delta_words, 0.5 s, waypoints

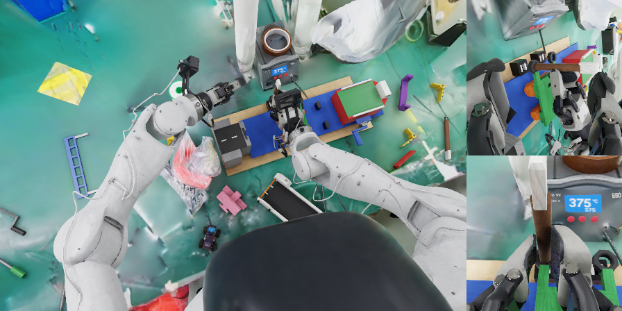R 133 928 397, -36 25 90, 93 2 36, 12. L 0 859 395, 67 45 59, 56 -83 0, 70. Camera 1044, 0 98 22, 100 0 0

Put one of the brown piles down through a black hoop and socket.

R left 1 down 9 near 2 tipaway 0 close 12 L right 0 open 1
